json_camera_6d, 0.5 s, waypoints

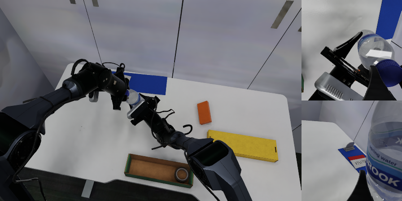R -59 1 915, -52 -56 64, 70 -71 -5, 55. L -89 -27 801, 27 19 95, 7 -98 18, 30. Camera 958, 0 -52 -85
{"right": {"position": [-0.059, 0.001, 0.915], "rotation": [-0.486, -0.424, -0.764, 0.702, -0.710, -0.053], "gripper": 0.055}, "left": {"position": [-0.089, -0.027, 0.801], "rotation": [-0.962, -0.017, 0.274, 0.068, -0.982, 0.176], "gripper": 0.030}}

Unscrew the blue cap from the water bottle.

{"right": {"position": [-0.060, -0.004, 0.912], "rotation": [-0.474, -0.417, -0.775, 0.710, -0.702, -0.056], "gripper": 0.044}, "left": {"position": [-0.104, -0.040, 0.765], "rotation": [-0.967, 0.038, 0.251, 0.007, -0.984, 0.177], "gripper": 0.019}}
